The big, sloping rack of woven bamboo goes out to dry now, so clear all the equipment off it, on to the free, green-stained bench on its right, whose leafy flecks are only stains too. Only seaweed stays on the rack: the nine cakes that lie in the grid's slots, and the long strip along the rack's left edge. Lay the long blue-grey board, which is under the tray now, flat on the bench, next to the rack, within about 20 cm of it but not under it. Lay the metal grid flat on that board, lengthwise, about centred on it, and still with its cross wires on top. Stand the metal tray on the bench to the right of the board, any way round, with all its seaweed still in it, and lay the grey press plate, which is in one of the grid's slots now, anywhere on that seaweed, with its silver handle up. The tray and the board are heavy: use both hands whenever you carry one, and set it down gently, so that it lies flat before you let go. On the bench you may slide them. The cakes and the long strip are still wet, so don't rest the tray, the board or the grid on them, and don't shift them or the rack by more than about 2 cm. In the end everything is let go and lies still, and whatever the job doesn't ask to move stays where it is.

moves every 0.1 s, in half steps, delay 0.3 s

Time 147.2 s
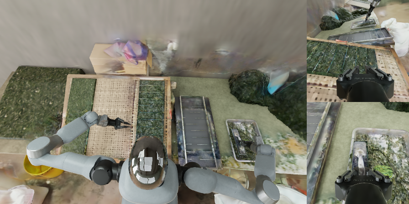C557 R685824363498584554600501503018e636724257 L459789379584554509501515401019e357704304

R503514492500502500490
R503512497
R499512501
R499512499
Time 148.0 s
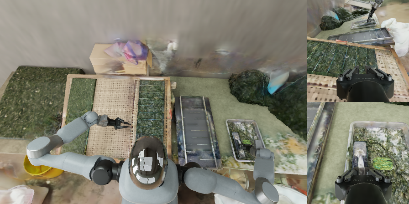C557 R686829359499584554600501500018e635725256 L459789379584554509501515401019e357704304

R502514496
R502512496
R501504499
R501502499
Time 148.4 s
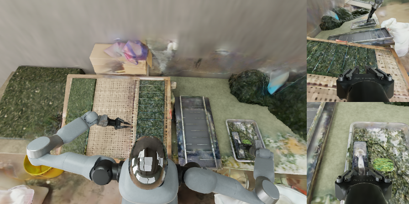C557 R686831359499584555600501500018e636724257 L459789379584554509501515401019e357704304

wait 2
R501504499
R501506499
R501506499500500500522
R501504499500500500522
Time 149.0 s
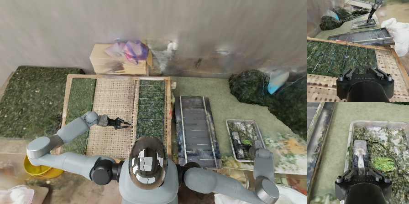C557 R686832359499584554600501500018e636724258 L459789379584554509501515401019e357704304

R500502497500500500519
R500500500500500500507
hold
hold
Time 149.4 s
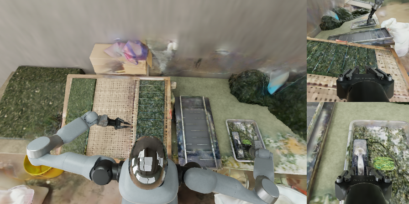C557 R686832359499584554600501500035e636723258 L459789379584554509501515401019e357704304

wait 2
R499488490
R498474483
R492456486
R487444493
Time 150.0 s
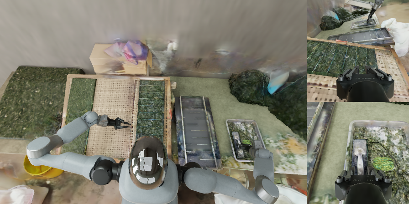C557 R686832359499584554600501500038e636724257 L459789379584554509501515401019e357704304

R480424500
R476412501
R483440505e493482476
R493476507e500482494
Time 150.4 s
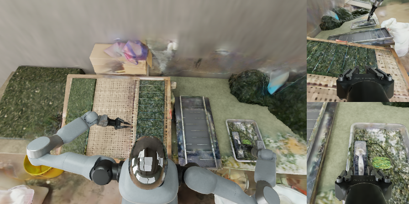C557 R685823356499584553600501500038e634725250 L459789379584554509501515401019e357704304

hold
hold
hold
hold
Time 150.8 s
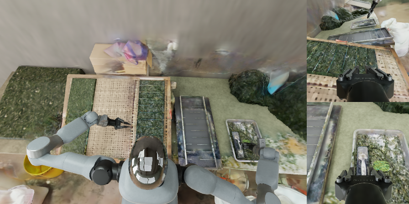C557 R682814356499584554600501500038e632723246 L459789379584554509501515401019e357704304

hold
hold
hold
hold
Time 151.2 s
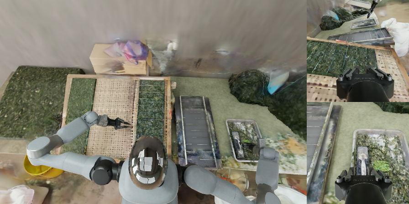C557 R682814356499584554600501500038e632723246 L459789379584554509501515401019e357704304

hold
hold
hold
hold
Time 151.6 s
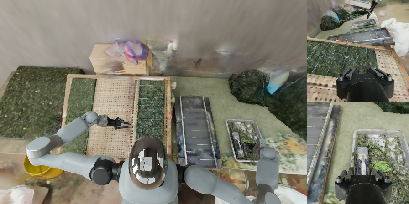C557 R682814356499584554600501500038e632723246 L459789379584554509501515401019e357704304

hold
hold
hold
hold
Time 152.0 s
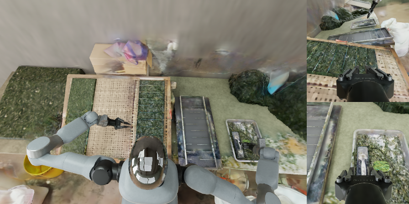C557 R682814356499584554600501500038e632723246 L459789379584554509501515401019e357704304

done
